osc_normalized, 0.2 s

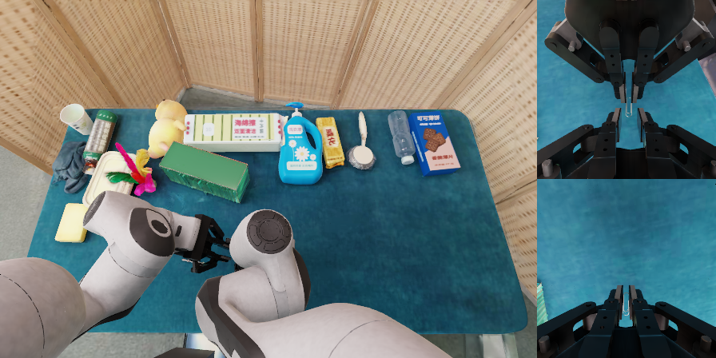R 347 82 112, 2 22 -98, -100 10 0, 7. L 350 124 116, -6 -60 -80, -100 9 0, 19. Camera 239 2 871, 39 3 -92, 8 -100 0

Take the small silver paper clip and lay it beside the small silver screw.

[0.000, 0.000, 0.000, 0.000, 0.000, 0.000, 1.00, 0.000, -0.025, -0.026, 0.000, 0.000, 0.000, 0.55]
